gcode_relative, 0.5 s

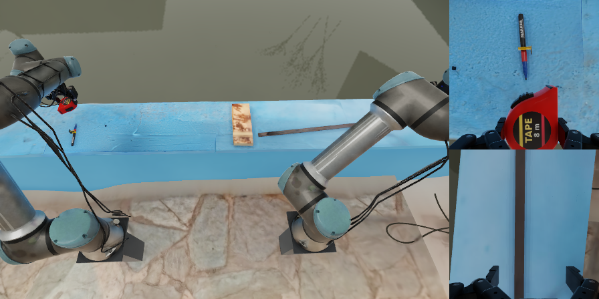R 516 -1028 124, -1 0 -100, -100 -9 1, 87. L 620 665 96, 0 0 -100, -4 100 0, 66. Camera -179 -41 984, 50 -3 -86, -4 -100 1

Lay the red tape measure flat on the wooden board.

T1 G91 G1 X0.0 Y0.0 Z0.0 A0.0 B0.0 C0.0 S87.2
T2 G91 G1 X37.8 Y-155.4 Z-3.4 A0.0 B0.0 C0.0 S26.4
